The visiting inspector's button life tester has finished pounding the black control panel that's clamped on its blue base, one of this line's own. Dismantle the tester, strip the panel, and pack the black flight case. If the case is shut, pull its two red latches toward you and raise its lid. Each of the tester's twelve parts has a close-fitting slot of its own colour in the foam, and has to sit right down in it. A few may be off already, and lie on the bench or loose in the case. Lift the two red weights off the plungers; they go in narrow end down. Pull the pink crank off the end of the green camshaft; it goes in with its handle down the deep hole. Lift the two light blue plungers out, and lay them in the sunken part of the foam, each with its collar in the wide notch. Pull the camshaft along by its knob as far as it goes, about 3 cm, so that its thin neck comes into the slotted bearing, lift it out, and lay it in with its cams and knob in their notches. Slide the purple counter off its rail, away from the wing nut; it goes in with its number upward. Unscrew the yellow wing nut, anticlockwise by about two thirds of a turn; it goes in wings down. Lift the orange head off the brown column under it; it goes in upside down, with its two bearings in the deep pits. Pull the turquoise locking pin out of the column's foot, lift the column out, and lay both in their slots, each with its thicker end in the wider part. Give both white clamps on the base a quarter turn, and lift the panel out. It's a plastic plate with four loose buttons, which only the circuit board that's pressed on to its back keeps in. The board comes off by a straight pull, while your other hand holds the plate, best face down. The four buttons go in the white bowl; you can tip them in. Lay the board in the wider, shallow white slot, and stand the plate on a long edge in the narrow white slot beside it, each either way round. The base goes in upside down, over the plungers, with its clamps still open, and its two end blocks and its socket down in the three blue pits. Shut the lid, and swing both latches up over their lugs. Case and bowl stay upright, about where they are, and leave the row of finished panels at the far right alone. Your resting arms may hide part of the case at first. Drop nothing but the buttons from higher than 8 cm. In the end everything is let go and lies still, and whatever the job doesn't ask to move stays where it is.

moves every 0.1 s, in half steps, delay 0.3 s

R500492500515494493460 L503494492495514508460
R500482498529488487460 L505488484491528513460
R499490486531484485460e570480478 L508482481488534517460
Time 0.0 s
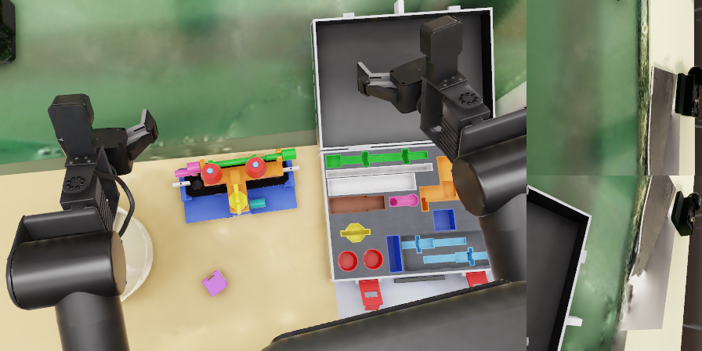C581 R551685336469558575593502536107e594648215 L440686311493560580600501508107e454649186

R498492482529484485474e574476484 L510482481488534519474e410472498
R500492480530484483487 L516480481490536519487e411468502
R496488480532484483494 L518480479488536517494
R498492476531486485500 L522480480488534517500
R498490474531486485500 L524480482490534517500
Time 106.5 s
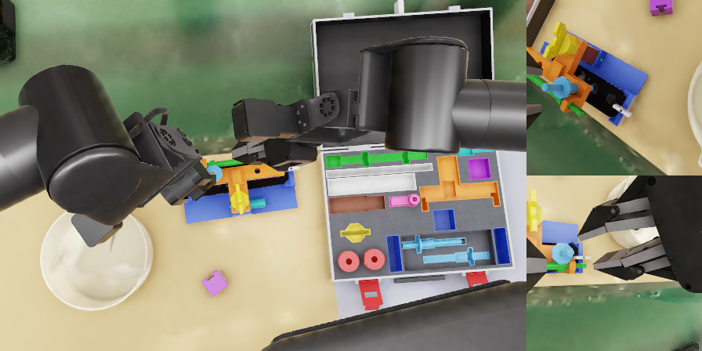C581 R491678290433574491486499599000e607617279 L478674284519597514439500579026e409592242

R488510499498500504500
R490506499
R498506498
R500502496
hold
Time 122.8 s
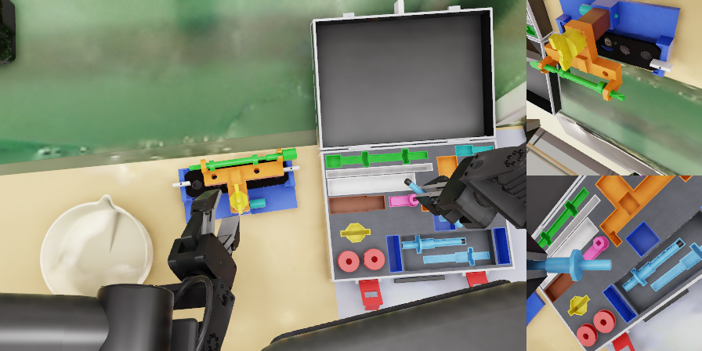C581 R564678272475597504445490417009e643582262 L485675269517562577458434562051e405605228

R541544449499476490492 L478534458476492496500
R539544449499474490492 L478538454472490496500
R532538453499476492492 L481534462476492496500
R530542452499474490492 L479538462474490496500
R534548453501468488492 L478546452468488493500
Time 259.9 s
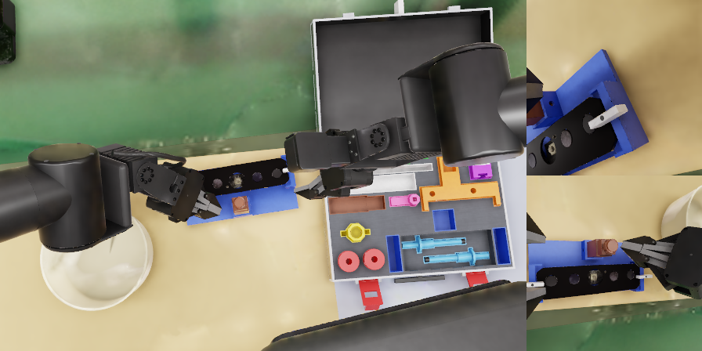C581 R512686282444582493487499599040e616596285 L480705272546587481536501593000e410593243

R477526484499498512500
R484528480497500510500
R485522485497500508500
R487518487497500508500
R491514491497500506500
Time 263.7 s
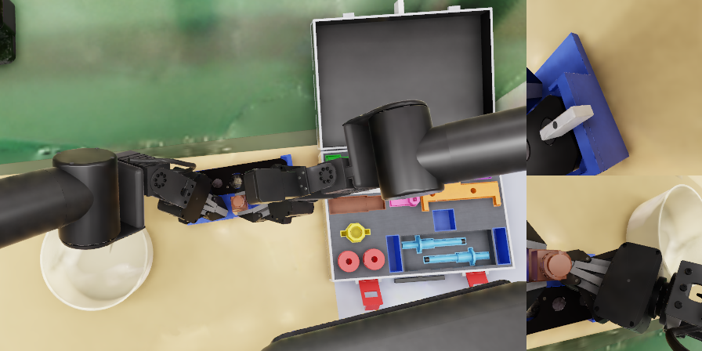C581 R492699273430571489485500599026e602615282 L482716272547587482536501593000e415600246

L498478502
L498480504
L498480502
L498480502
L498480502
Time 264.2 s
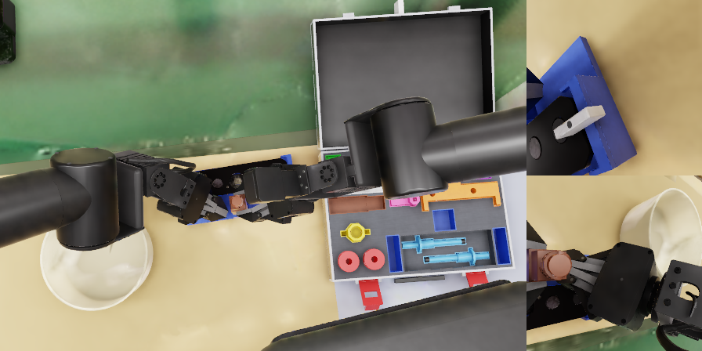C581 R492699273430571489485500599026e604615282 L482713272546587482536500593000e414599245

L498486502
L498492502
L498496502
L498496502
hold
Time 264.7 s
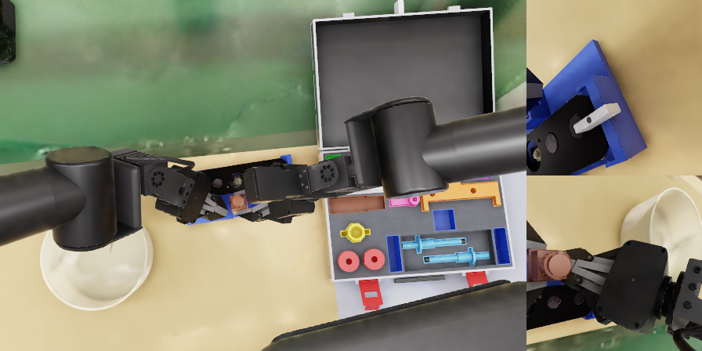C581 R492699274430571489485500599026e604614282 L482710272546587482536500593000e413597245

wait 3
R500486504509490509490 L474496496
R499472508519478516490 L451492492
R505472507524476518490 L435500488
R507472507524476518490 L437506486
R512476503524476518490 L461508492
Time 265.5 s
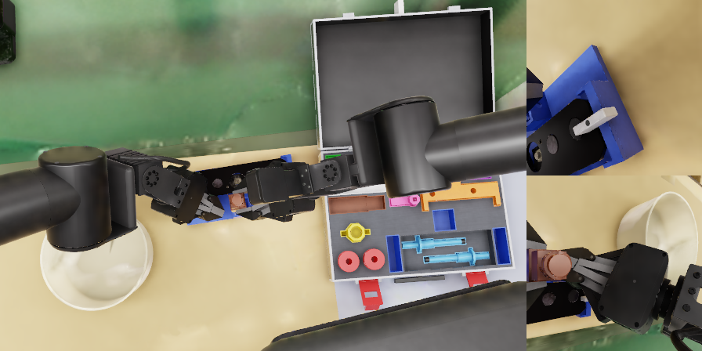C581 R491696275427567488477492597026e605613282 L477709271547586481536501593000e411596243

R511476507526478518490 L484504499
R517480508527480516490
R517480508527480516490
R519482508529480517490 Le505492510
R522484506529482517490e523496488 Le505490512
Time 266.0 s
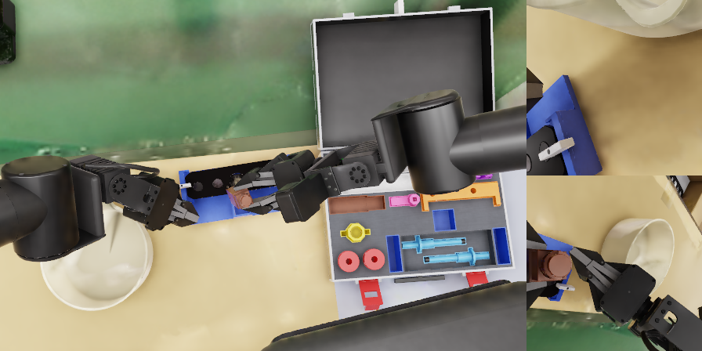C581 R494688276418556487460461583026e611610281 L469710269546587481536501593000e408594240

R524484506529482517490e523498488
R524484506531484517490
R526486506531484517490
R528486504531484515490
R530490505533486513490
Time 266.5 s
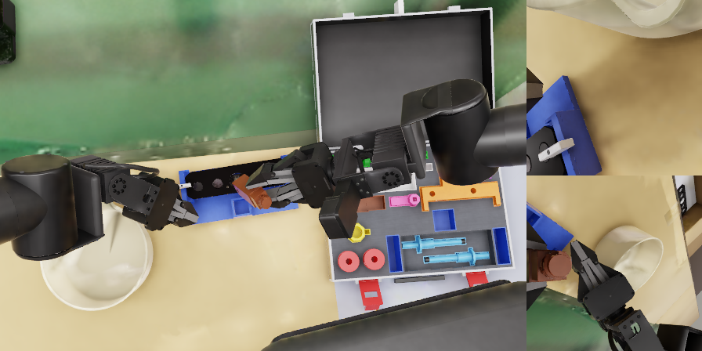C581 R498683278413547487456436563026e616607280 L469710269546587481536501593000e408594240

R530490503533486513490
R532490499533484511490
R532490501533484511490
R532492501533486509490
R534496499536486507490 Le505492510
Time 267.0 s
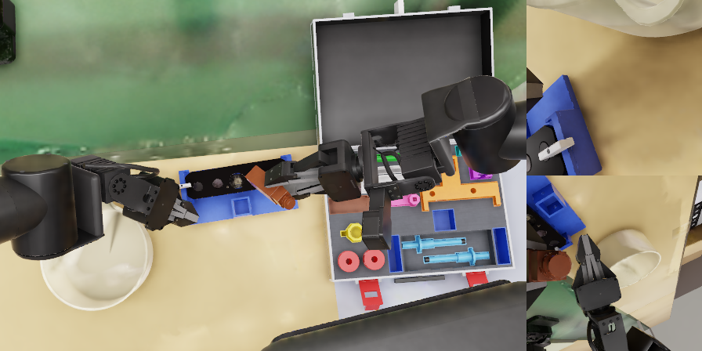C581 R506680279409540487458416534026e621604278 L469710269546587481536501593000e409593241

R534496499536486507490 Le505492510
R534496499536488507490
R532498499536488505490e528494476
R532502497534486503490
R532502497534486503490
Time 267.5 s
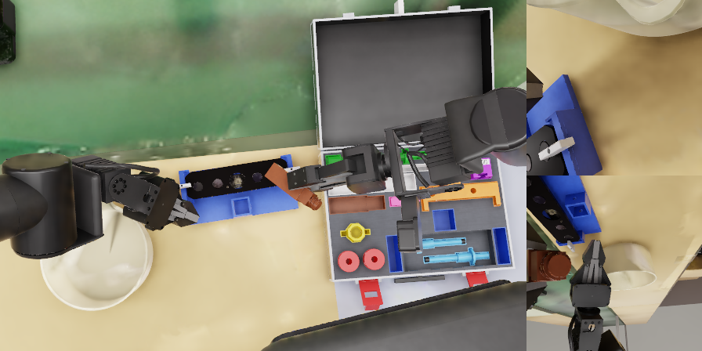C581 R514679280408538488462408498026e627601275 L469710269546587482536500593000e409593242

R533504495536486503490
R533506493536486501490
R531508493534486499490
R531508493534486497490
R531508493534486497490
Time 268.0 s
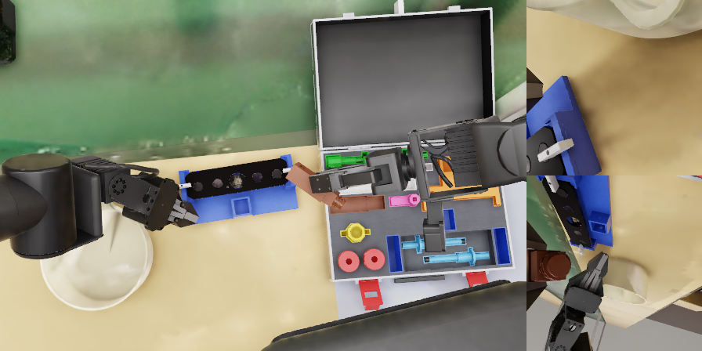C581 R523680280409541489466414462026e633598270 L469710269546587481536501593000e409593242

R529512493533484495490
R527514492533484493490
R525514494535484493490
R525516492533484493490
R523518492531482493490
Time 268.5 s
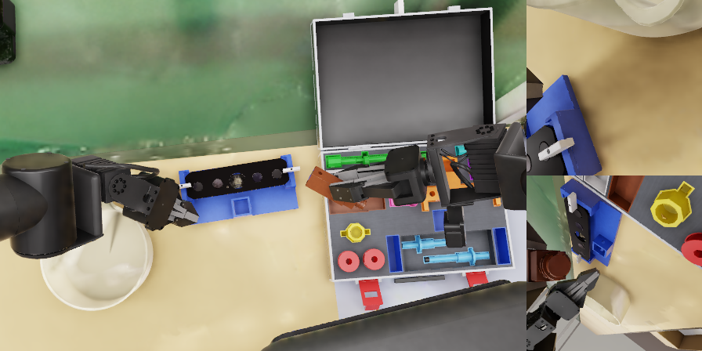C581 R531683278413548491471435429026e637596266 L469710269546587481536501593000e409592242

R521518490533482493490 Le503494508
R519520490533482491490 Le505492508
R517522487529480491490
R515524489529478489490
R515526489531478489490e503506492
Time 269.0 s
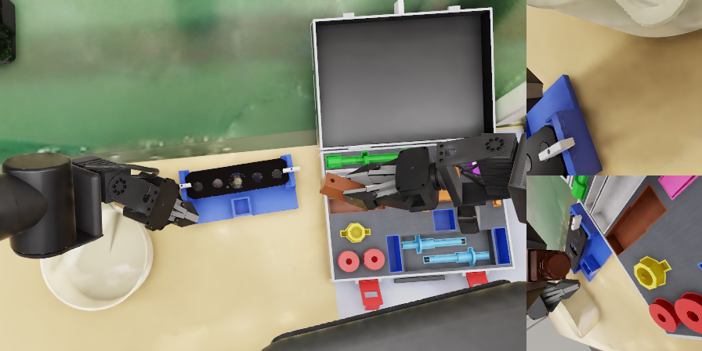C581 R536688277418557494481463409026e639595264 L469710269546587481536501593000e409592243

R509522487527480490490e501508494
R507522487521484492490
R505518488517486491490
R503516488513486493490
R501514490512486495490
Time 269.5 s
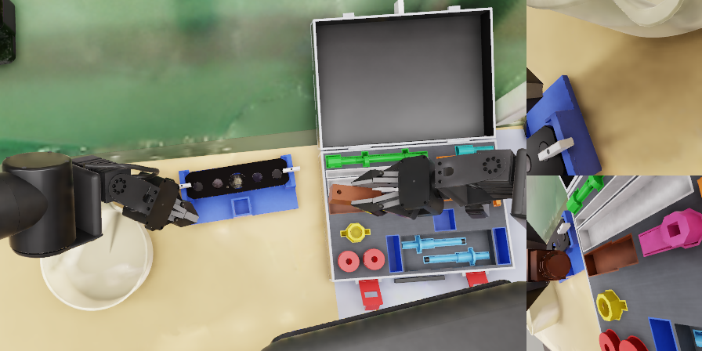C581 R540694276425566496495488401026e639595264 L469710269546587481536501593000e410592243

R501516492513488493490
R503516490513488493490
R499508492508492497490
R501504494
R499502494
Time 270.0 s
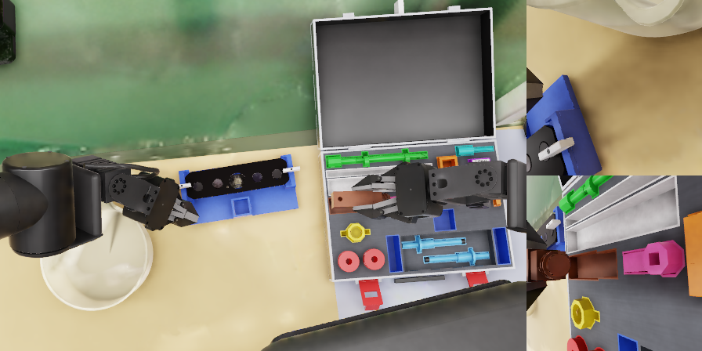C581 R540697275429570496505500400026e638596265 L469710269546587481536501593000e410592243

R498502496
R498502496
R500502496
R500502496
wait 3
R504512500500500496490
R506520501
R506520501500502496490
R506518499501502494490
R504516498
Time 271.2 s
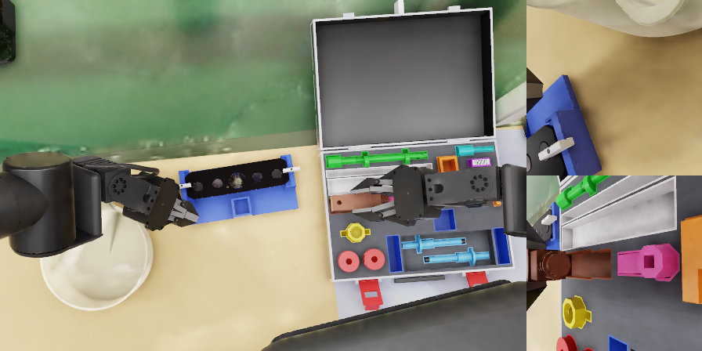C581 R540699274431572496506501400026e637597266 L469710269546587481536501593000e410592243

R502514500500502496490
R502510500
R500508498
R500512500
R500508500
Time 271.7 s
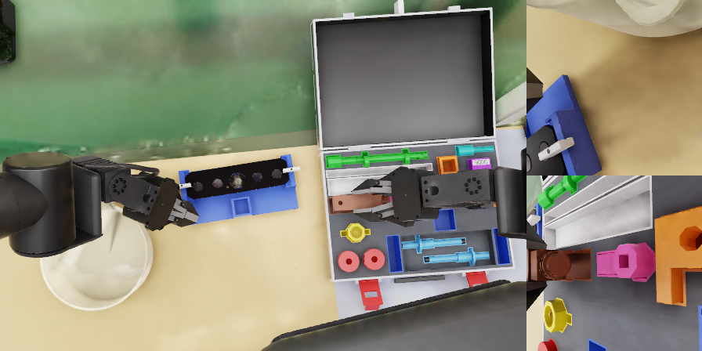C581 R541703274433574498505501400026e636598267 L469710269546587481536501593000e410592243

hold
hold
hold
R500502500
R498504500
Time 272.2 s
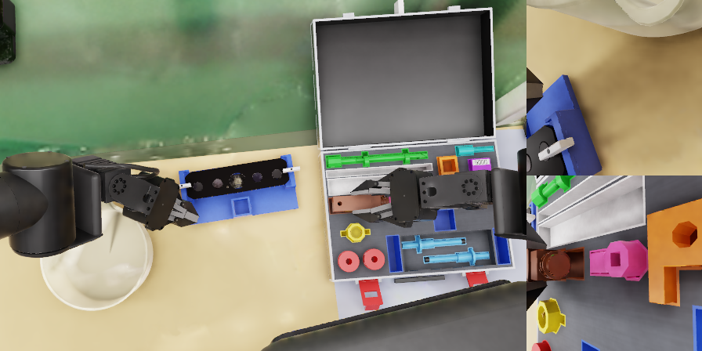C581 R541704274433575498504501400026e635599267 L469710269546587481536501593000e410592243

R496506500
R494506499
R496506500
R496506500
R496506500
R494506499
R494504499
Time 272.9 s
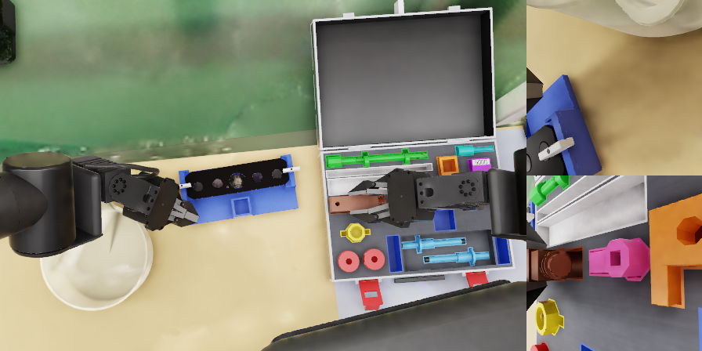C581 R541706274433574498504501400026e634600268 L469710269546587481536501593000e410592243

R494504499
R500500500
R500500500
hold
hold
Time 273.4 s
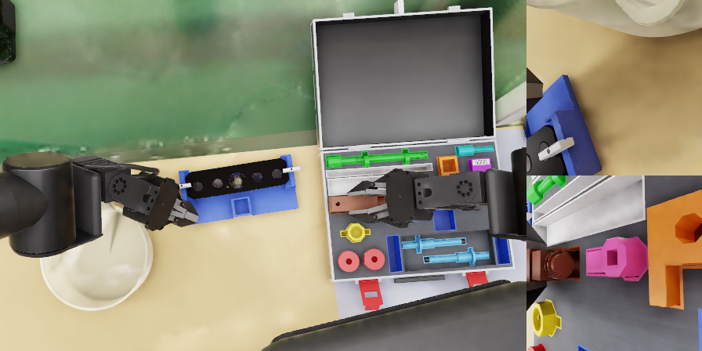C581 R540706274433574498504501400026e635599267 L469710269546587481536501593000e410592243

hold
R502468500499500506490
R504436502499500512490
R504452504499500508490
R501482506
R498496504
hold
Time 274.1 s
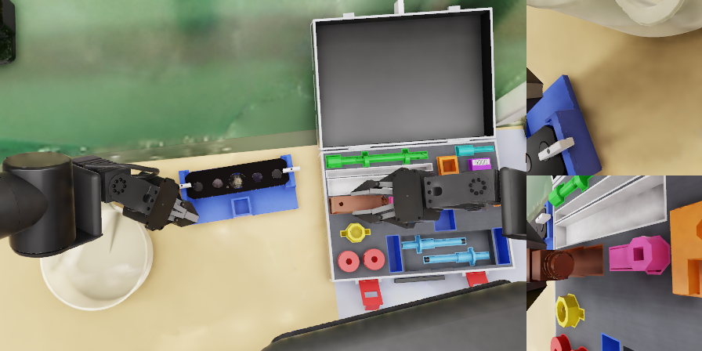C581 R541698274430571497504500400026e637597265 L469710269546587481536501593000e410592243

hold
R502508502
R502516502500500496490
R502520500
R500516500500500496490
R502518500
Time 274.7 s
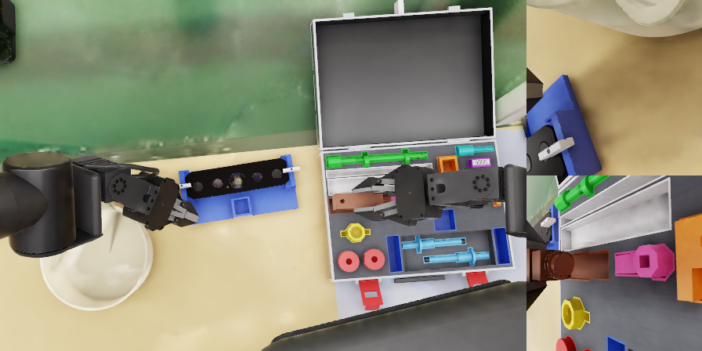C581 R541700275431572497505500400026e637597265 L469710269546587481536501593000e410592243

R500514500500500496490
R502512498
R500512498
R500508500
R500504498
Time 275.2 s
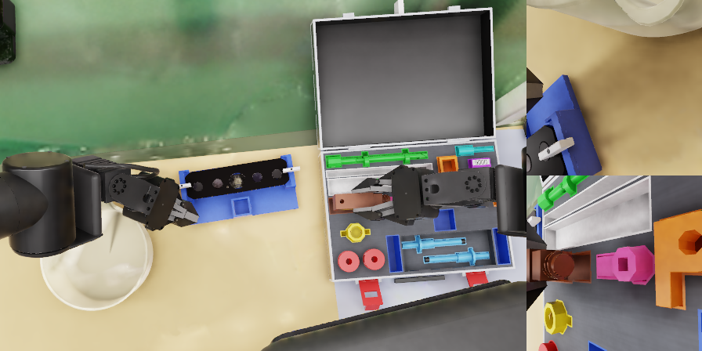C581 R541703275433574497505501400026e636598267 L469710269546587481536501593000e410592243

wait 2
R498502496
R498502496
R496504496
R496504498
R496504498
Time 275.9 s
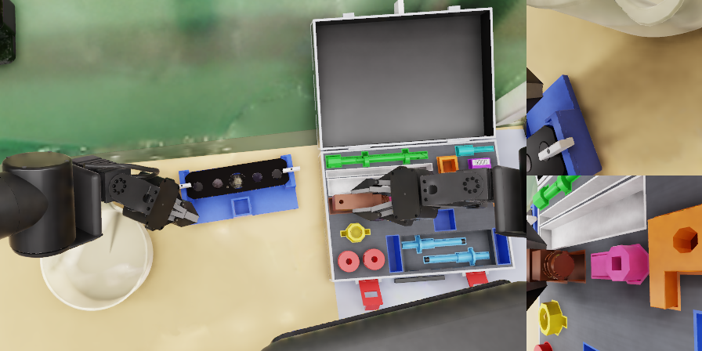C581 R541704275433574497504501400026e635599267 L469710269546587481536501593000e410592243

R496506500
R494506499
R494504499
R494504499
R496504502
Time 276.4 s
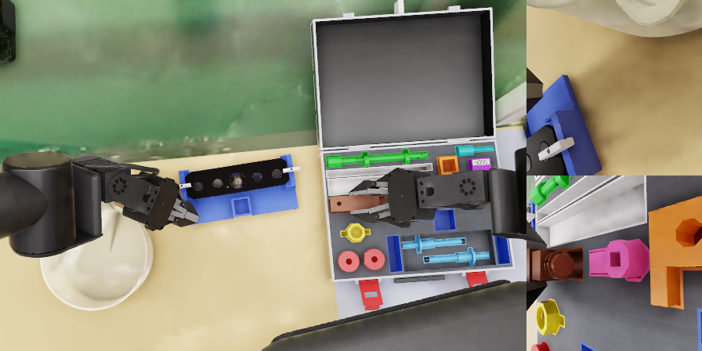C581 R540705274433574497505501400026e634600268 L469710269546587481536501593000e410592243

R498504502
hold
hold
hold
hold
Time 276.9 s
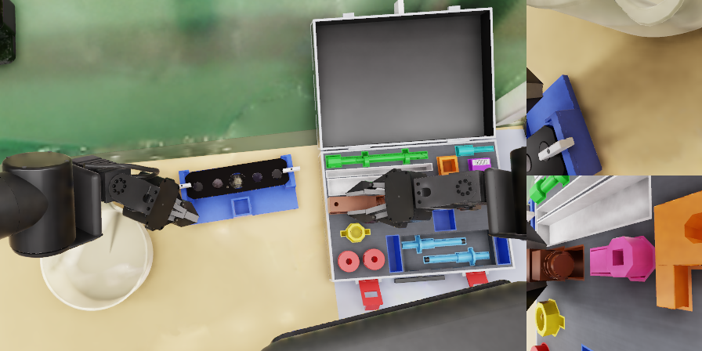C581 R539706274433574497505501400026e635599267 L469710269546587481536501593000e410592243

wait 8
R504470502501500506490
R508436501501500512490
R506450505499502508490
R504484504
hold
hold
hold
R500508502500498498490
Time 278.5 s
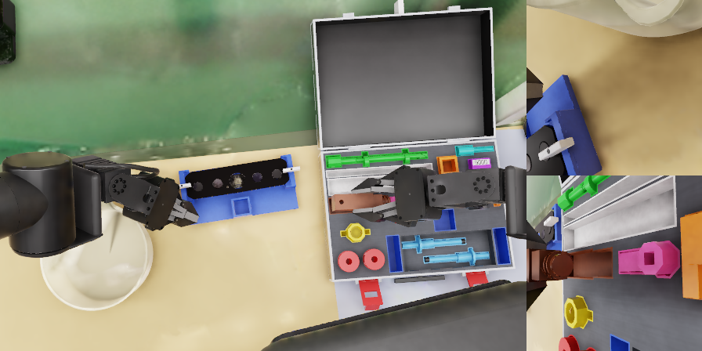C581 R540698274429570498504501400026e638596265 L469710269546587481536501593000e410592243

R502518502501498494490
R500514500
R500512500500498496490
R502514500
R500516500500498496490
R500516498501498494490
R500516500
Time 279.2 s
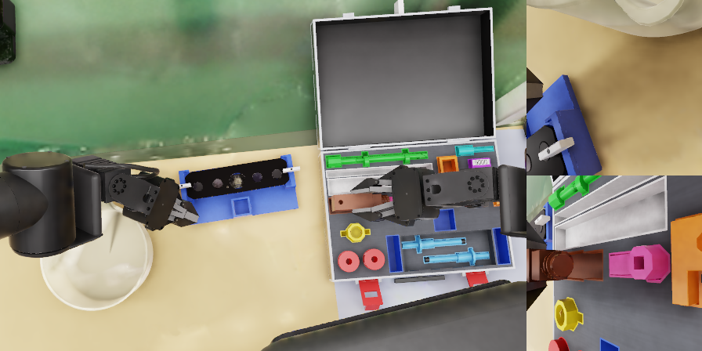C581 R541701275432573497506501400026e636597267 L469710269546587481536501593000e410592243

R502516500500500496490
R502510498
R500504498
hold
hold
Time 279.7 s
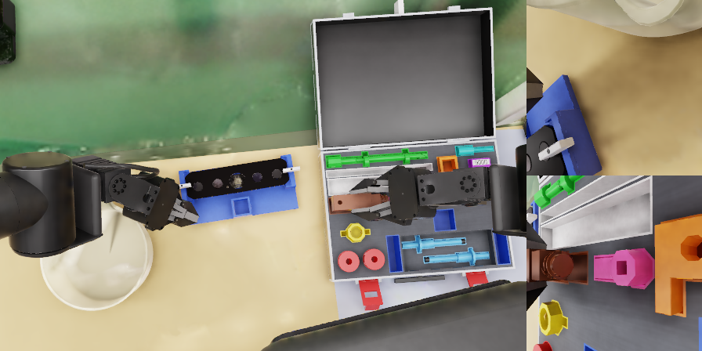C581 R541704275434575496507501400026e635598268 L469710269546587481536501593000e410592243

R500504498
R500506498
R500506498
R498506498
hold
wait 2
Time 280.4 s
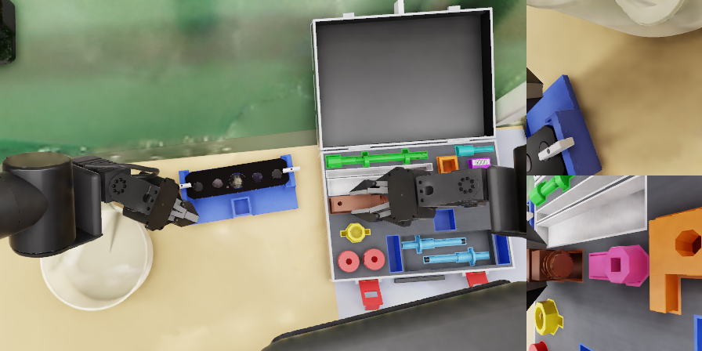C581 R541705274434575496507501400026e634599268 L469710269546587481536501593000e410592243

hold
hold
R500502500
R500504500
R500504500
R500506500
R500506500
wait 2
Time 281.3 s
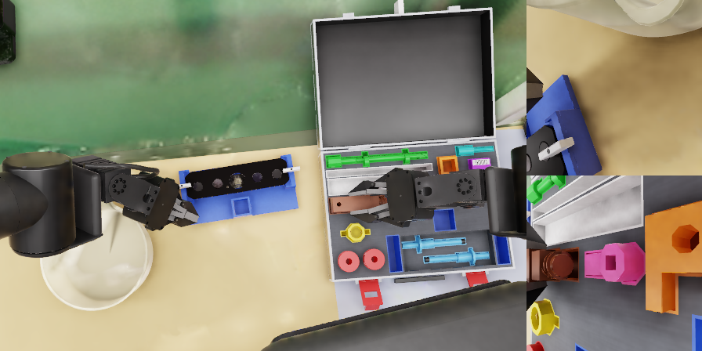C581 R541706274434575496507501400026e634600268 L469710269546587481536501593000e410592243

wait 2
R500500500500500500514
R500500500500500500509
R500480500500500500508
R500462500
R500430504
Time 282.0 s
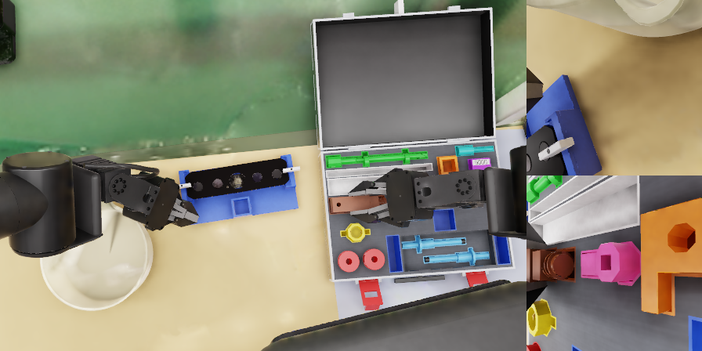C581 R541707274434575496507501400034e635599268 L469710269546587481536501593000e410592243

R500408504
R497436508
R497474510
R502496504
hold
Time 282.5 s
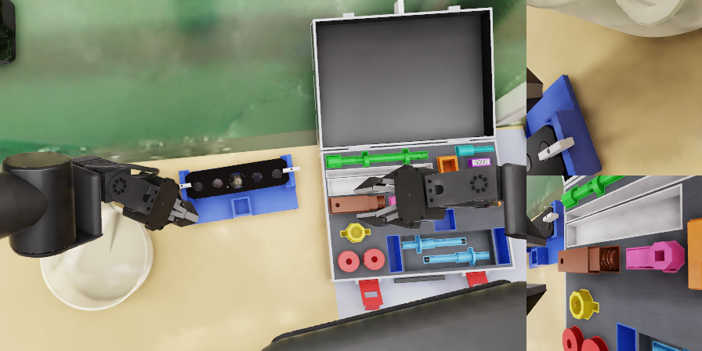C581 R541692274434575496507501400034e639593265 L469710269546587481536501593000e410591243

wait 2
R493488515501496486490 L495488508503488512524
R485480529502494474490 L489474515504476524524
R452478544506492478493 L494462520504476524519
R438490547506494482500 L494462526504480520505
R444498539503496486500 L498468524503484516500
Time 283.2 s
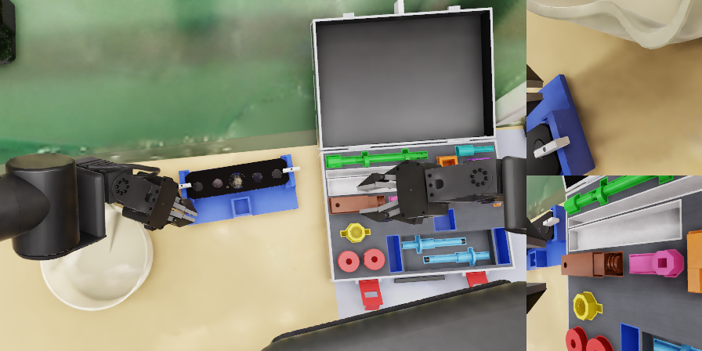C581 R540691277444583495509499400026e634592270 L467708271538592487525503597022e409588244

R444504539503496486500 L498470526503484516500
R446512537503496484500 L500470528504484518500
R445510535505494486500 L502472526505486516500
R468506521503498492500 L505484516501494508500
R475510514503498494500 L503490512501494508500
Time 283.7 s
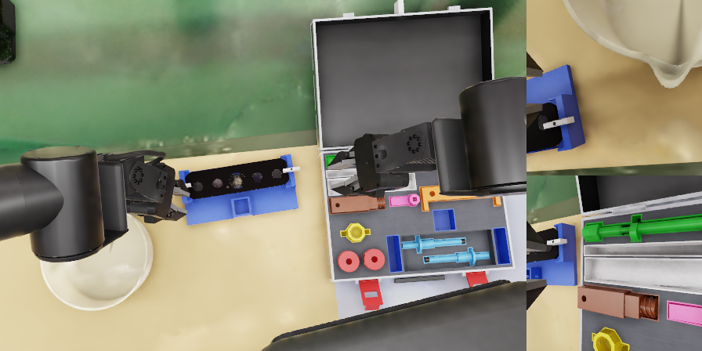C581 R528692285456590495512500401025e619593283 L465701276524597494509504600024e410582246

R479518512501498490500 L497492512501490510500
R475518510501498490500 L503490512501490508500
R479514508501498492500 L501492510501492508500
R484512505501498492500 L503494508501494506500
R488510505501498494500 L504496504501496506500
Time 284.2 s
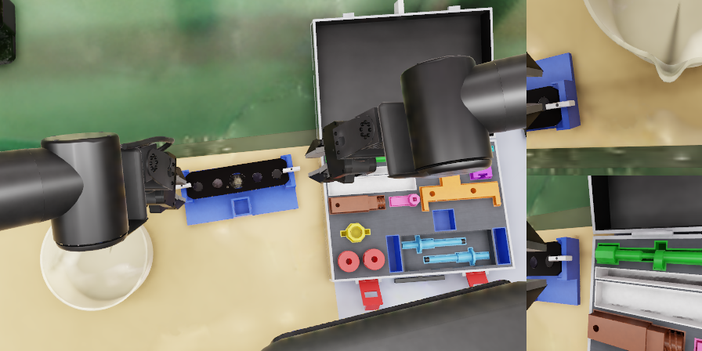C581 R521695290464593495514500401025e606595290 L465698280515599497499503600024e413580249

R488510505500498496500 L502496502501496506500
R494508503 L504498500
R496504500 L502504504501488510500
L499508508502478522500
L507506507501486516500
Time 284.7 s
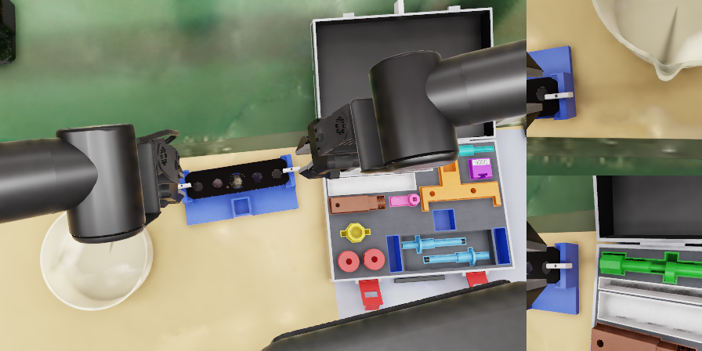C581 R518697291469595495515500401025e600596292 L465697282510599499495502600024e416581252

L510504501
hold
hold
hold
R492522497 L500524500
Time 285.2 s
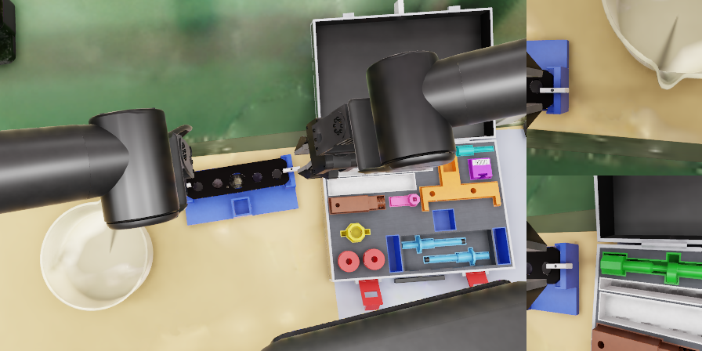C581 R518697291469595495515500401025e598598292 L465697283500600500485500599024e420585256

R486542497 L500544502500498498500
R485554493 L502556496
R487556493500500498500 L501558494
R489542491 L503546494
R493530493 L501534494
R496516500 L500516496
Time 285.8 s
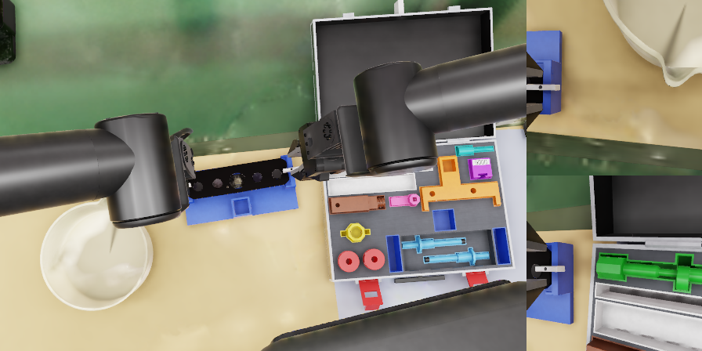C581 R514707291469595495515500401025e594602291 L465708283501600500484500599024e422589256

R500508498 L500506498
R500502498500500500475 L502502500500500500476
R500500498500500500475 L502502500500500500476
R500500498500500500486 L502500498500500500487
R500500500500500500495 L500500498500500500495
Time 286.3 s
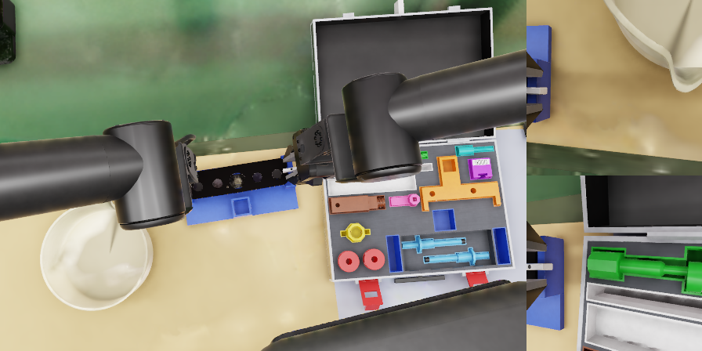C581 R513710290469595495515500401010e592604291 L465711283501600500484500599010e423592256

R500500500500500500495 L500500500498500500495
R500500500500500500495 L500500500498500500495
R500500500500516500495 L500500500500484500495
R500500500500532500495 L500500500500468500495
R500502500500538500495 L502500500500460500495
